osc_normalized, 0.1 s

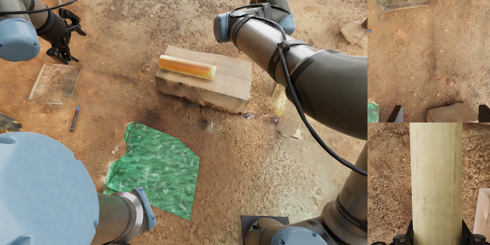R 769 -256 220, 30 -13 -95, -94 12 -31, 52. L 572 365 346, 36 -8 -93, 90 -22 36, 87. Camera 82 -8 834, 42 3 -91, 3 -100 -2

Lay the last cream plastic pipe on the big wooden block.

[-0.142, 0.167, -0.040, 0.014, 0.000, -0.052, 0.72, 0.000, 0.000, 0.000, 0.000, 0.000, 0.000, -1.00]
